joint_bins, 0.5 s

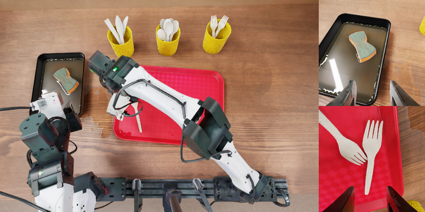R joints 53 138 126 -68 7 -108, 327 140 82, 21 7 -98, 35 93 14, 33. L joints 19 35 24 -21 3 3, 252 323 166, 82 21 -54, 25 -97 0, 37. Camera 55 30 790, 29 0 -96, -2 -100 -1

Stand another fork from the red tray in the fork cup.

128 130 133 126 128 128 88 128 128 128 128 128 128 97
